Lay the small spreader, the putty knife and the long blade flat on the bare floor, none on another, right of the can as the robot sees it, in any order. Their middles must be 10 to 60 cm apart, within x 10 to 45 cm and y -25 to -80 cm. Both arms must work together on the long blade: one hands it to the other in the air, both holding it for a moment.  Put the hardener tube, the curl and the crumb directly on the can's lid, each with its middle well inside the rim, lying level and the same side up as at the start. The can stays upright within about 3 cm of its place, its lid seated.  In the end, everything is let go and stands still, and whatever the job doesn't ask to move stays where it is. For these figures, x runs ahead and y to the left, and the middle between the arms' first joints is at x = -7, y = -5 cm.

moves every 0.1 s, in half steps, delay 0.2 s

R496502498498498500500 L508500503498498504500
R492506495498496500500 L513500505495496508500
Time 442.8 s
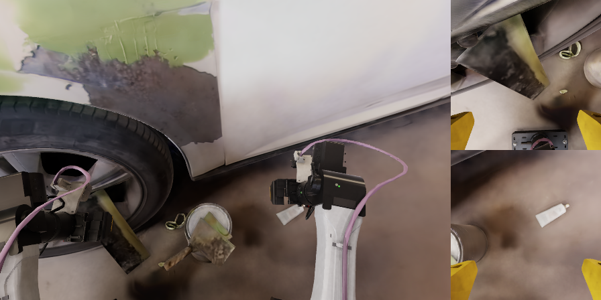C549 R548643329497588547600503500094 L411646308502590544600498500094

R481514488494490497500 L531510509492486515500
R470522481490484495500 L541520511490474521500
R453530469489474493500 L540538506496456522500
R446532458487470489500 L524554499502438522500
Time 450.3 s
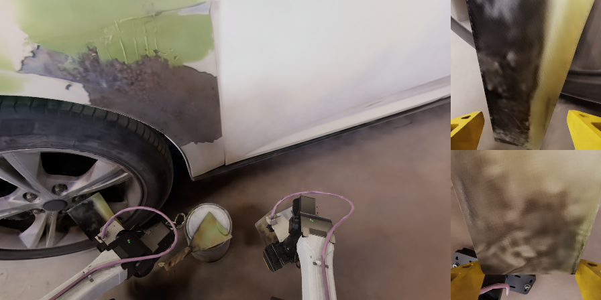C549 R546687300494600505592503540079 L420682307438563547559498581075

R574550506496504498500 L580486470469492466500
R578548508494504495500 L584492469466494464500
R580550507494504495500 L588492467464496462500
R582550507495504493500 L590492468462498462500
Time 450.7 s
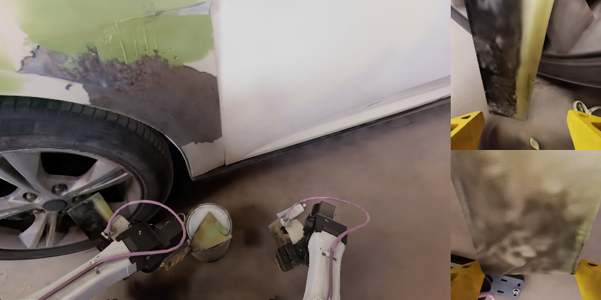C549 R558695300495600502595504530079 L433675306448575542558495581075

R582552505495506493500 L592492466462500462500
R582550503492506495500 L594492466462502462500
R584550503492506495500 L594492466462504464500
R580550503492506495500 L596490468462506464500
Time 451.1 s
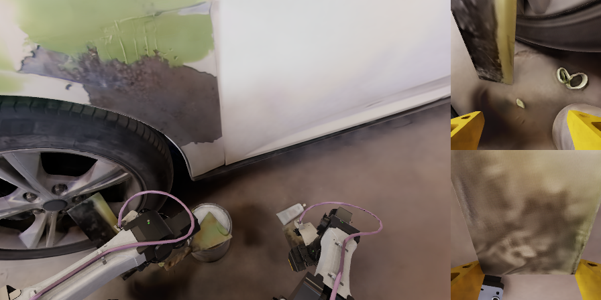C549 R571703300497600499597504523079 L447673305465588532558493581075

R580546509495504493500 L600490471462506464500
R565542511497502494500 L602490471464508462500
R551540514499500494500 L602490473464508462500
R533534512 L603490477466508462500
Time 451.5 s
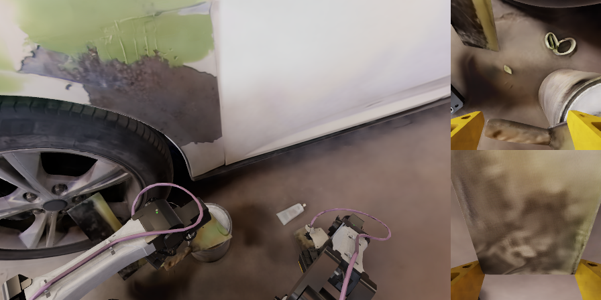C549 R581712300497600494598504517079 L461670304483596522559492581075

R523530509 L608488484468508462500
R514524502 L610492490470506463500
R506522497 L612492492472506461500
R501518492 L611496500474504461500
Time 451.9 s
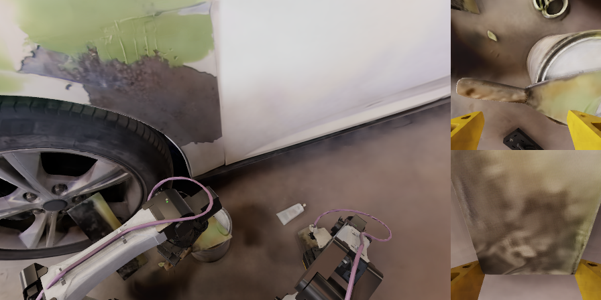C549 R585716302500600496598500517079 L475668304500599511559491580075

R497514490496498504500 L612496506478502463500
R497512490496498504516 L611500518482500464500
R497512490495498506516 L608502526486496466500
R497510490495498506511 L595506531489492471500
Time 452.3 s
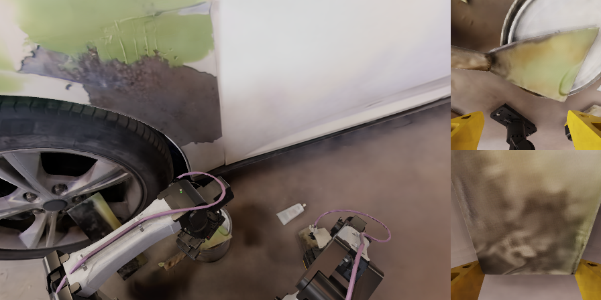C549 R585717302501600496598500517083 L490668307516599503559488580075

R495510491495498506500 L587508536491490473500
R496494496 L571508532494490479500
R498478498 L561508529496490481500
R490448497502496500500 L546506523496492485500
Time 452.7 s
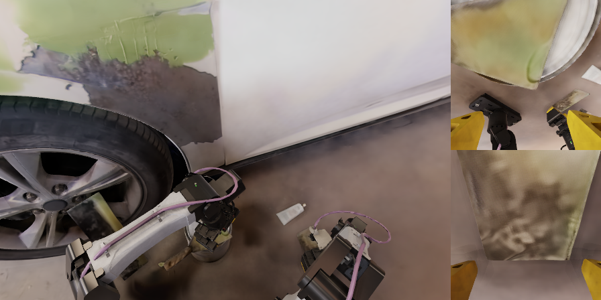C549 R585718301499600495598501518094 L500670312525597503556483581075

R484420498506492499500 L536504516495492487500
R486414502508490497500 L529502511493494489500
R472410503514484498500 L523500507493494491500
R456416499516478502500 L520500502493496493500
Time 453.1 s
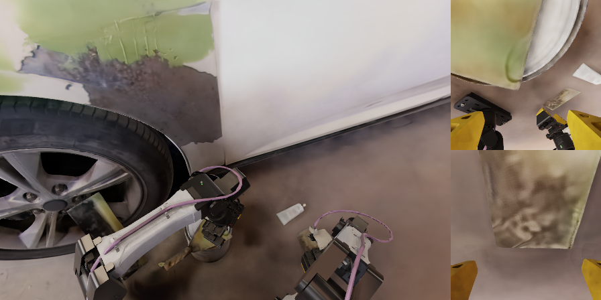C549 R584711300501600496598500520094 L504671315529596505553480582075

R440414495518472504500 L520502500493496493500
R450430499516476504500 L518502500492498495500
R448430500516476504500 L518502500492498495500
R445428502518474504500 L514502498492498495500
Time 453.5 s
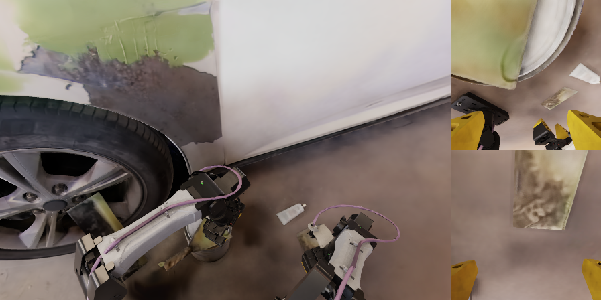C549 R579699299502600504595497530094 L505671316530595505552479583075

R437416503520472504500 L508502497494498497500
R447426504520476504500 L504500496
R443428504520476504500
R437430501519474506500
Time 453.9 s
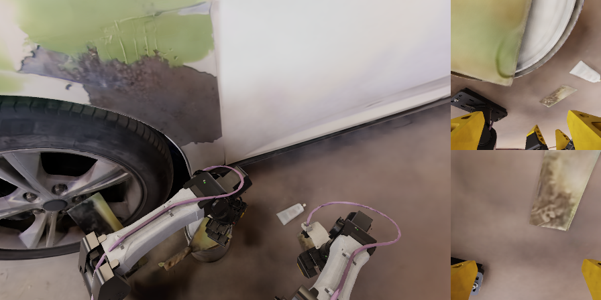C549 R573691299501599511592495540094 L506671316531595503551481584075

R429422502521470506500
R443432502519476506500
R439436501519476508500
R434436501519474510500
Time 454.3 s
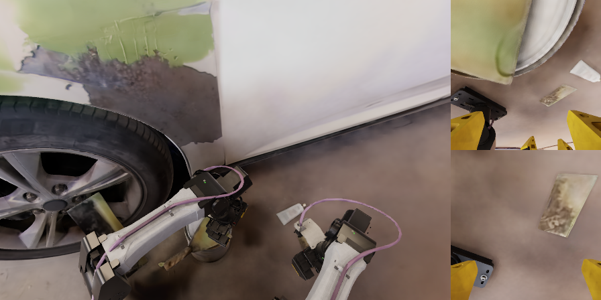C549 R564680299498598520585491552094 L507671316531595502551481584075

R425428504523470509500
R417422505527468511500
R413426505529466513500
R419438503525470515500
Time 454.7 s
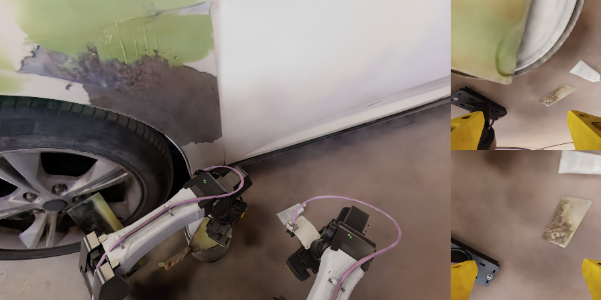C549 R555672299493596528578488562094 L507671316531595502551481584075

R417442505524470519500
R413446507526468521500
R431454507522476519500
R433462509524476519500
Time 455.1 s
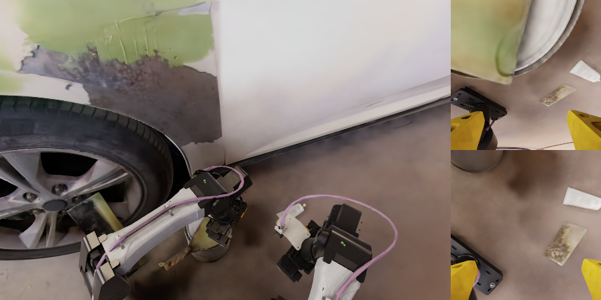C549 R544664300482592535568486572094 L507671316531595502551481584075

R438466511522478520500
R436468513524476521500
R450474513520482518500
R456480513520486518500
